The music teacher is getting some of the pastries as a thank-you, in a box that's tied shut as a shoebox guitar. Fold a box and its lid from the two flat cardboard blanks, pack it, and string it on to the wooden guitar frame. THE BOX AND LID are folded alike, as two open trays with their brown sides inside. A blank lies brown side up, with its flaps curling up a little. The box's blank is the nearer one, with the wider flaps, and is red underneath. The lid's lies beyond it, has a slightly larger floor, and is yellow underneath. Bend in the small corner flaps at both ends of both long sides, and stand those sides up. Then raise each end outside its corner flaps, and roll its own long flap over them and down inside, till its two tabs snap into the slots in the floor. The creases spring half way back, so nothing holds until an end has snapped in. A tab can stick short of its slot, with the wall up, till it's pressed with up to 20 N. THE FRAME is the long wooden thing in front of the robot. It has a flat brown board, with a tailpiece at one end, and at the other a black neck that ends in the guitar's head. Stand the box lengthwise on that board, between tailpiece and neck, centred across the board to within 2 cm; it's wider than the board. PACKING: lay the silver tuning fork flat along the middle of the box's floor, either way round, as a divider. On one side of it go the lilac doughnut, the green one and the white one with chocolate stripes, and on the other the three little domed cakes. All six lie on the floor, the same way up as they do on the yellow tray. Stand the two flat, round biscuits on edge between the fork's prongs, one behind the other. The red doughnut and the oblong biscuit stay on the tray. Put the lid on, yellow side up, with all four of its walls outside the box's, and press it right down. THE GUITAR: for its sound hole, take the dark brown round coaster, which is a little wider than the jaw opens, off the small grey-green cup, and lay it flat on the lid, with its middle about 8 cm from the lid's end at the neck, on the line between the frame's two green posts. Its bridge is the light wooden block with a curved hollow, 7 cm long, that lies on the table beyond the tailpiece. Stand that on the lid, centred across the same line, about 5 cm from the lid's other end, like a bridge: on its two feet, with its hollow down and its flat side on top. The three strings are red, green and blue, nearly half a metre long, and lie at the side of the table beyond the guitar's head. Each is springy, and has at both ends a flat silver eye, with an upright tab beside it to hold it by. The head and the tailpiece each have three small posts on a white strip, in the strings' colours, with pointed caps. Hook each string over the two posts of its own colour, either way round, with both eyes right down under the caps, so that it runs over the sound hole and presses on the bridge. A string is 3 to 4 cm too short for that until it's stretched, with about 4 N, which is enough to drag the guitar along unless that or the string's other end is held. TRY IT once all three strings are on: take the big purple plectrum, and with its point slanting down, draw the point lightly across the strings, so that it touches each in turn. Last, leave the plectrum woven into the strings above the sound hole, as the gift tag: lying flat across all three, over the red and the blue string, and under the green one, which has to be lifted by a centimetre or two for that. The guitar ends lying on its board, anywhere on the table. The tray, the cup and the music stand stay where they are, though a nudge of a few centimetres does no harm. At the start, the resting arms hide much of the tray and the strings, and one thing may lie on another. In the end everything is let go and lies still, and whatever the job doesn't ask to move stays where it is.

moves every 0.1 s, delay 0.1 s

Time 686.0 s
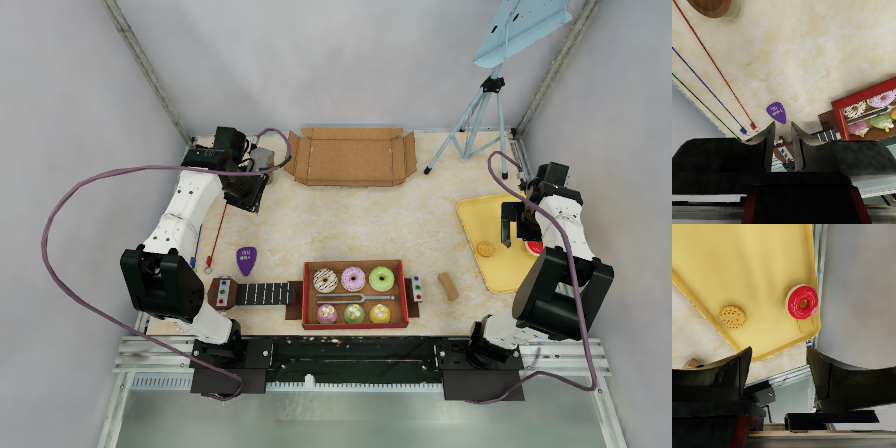C560 R618715356529593524595475483086 L438696373516593534591499459024

R520497525508495499500
R517499523507496499500
R516499522507497499500
R515497521508497499500
R514494521508497498500
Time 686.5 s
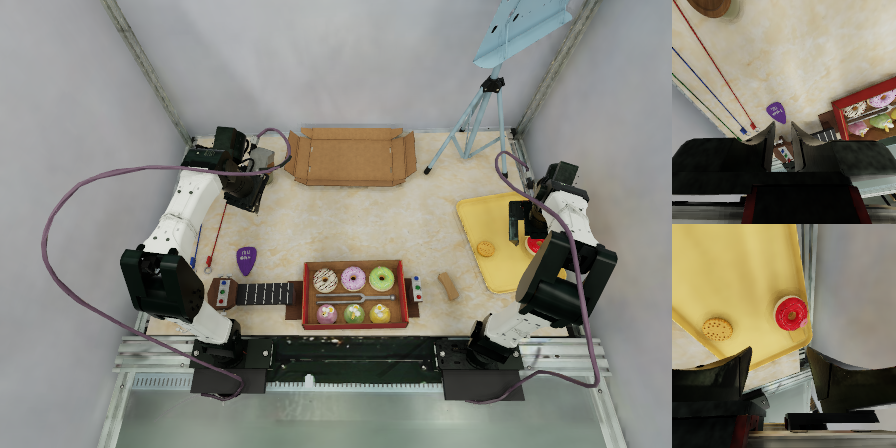C560 R624719359530593523595474484086 L438696373516593534591499459024

R513493520508497498500
R512494519508497499500
R512495518507497499500
R512494517507497499500
R509493516507497499500
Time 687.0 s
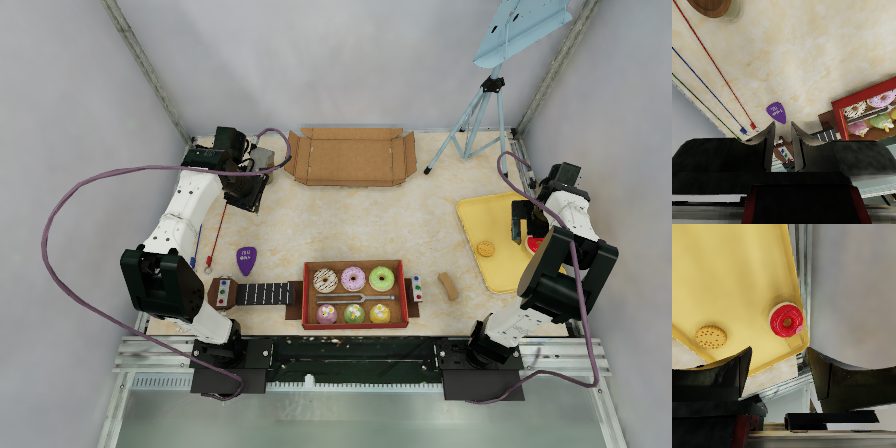C560 R627721361531592524595472484086 L438696373516593534591499459024

R507491516507497499500
R506490515507497499500
R506490514506497500500
R505491513506497500500
R505491513506497500500
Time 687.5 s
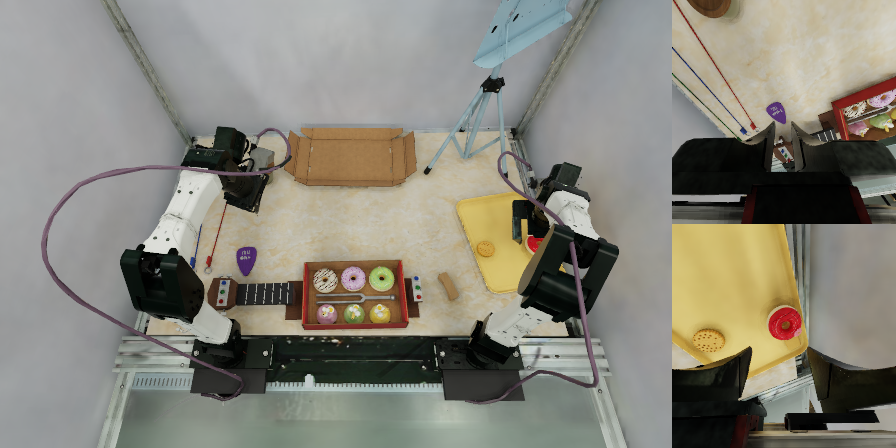C560 R628721362532592525595472484086 L438696373516593534591499459024

R505490513506497500500
R505490513506497500500
R505490513506497500500
R505490513506497500500
R505490513506497500500
R504491513506498500500
R503493511505498500500
R501496507503499500500
R500498504
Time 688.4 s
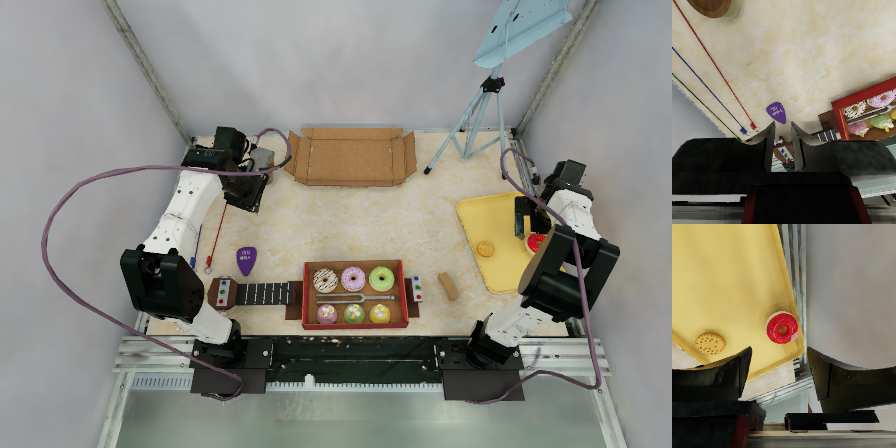C560 R629719364531590529595472484086 L438696373516593534591499459024

R500498503
R500498503
R500498502
R500498502
R500499502
R500499502
R500499502
R500499502
R500499502
R500499502
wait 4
R504508500
R508516500
R510523499
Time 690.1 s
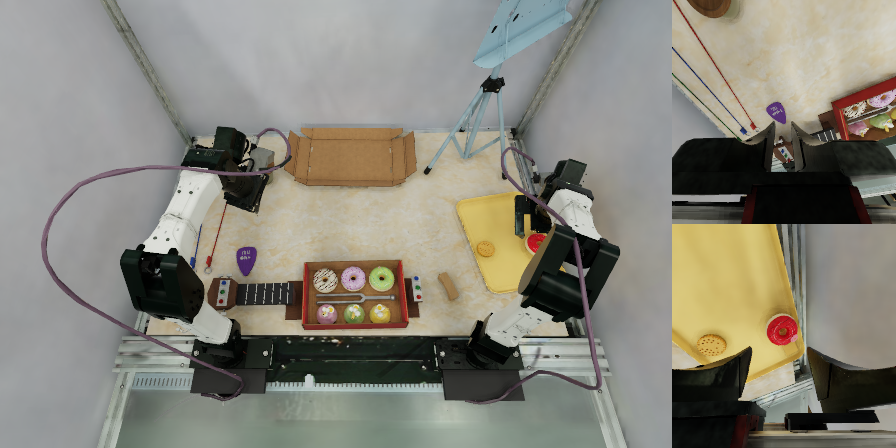C560 R629719366531590531595473484086 L438696373516593534591499459024

R508527497
R503523494
R500522493
R500520493
R500521492
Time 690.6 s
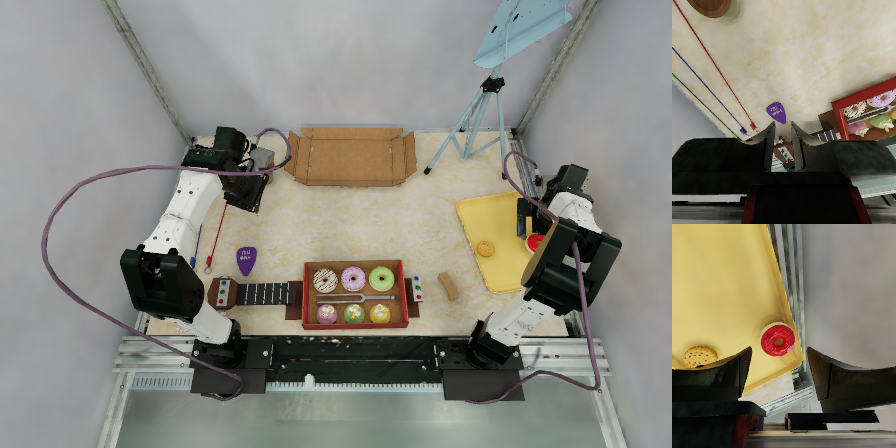C560 R633724367532589532595472483086 L438696373516593534591499459024

R498520491
R498519490497499501500
R498518491
R498519491
R498520490497500502500
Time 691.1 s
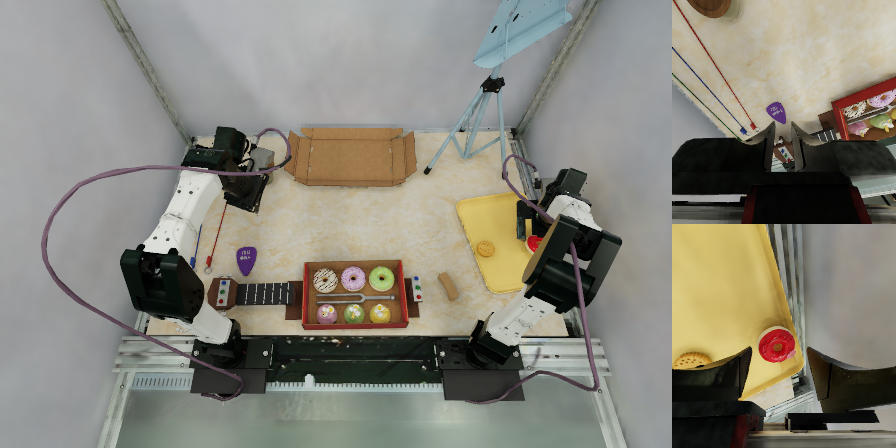C560 R634727367532589533594472484086 L438696373516593534591499459024

R497519490497500502500
R497516490497500502500
R496513490497500501500
R495511490497499501500
R495511489497499502500
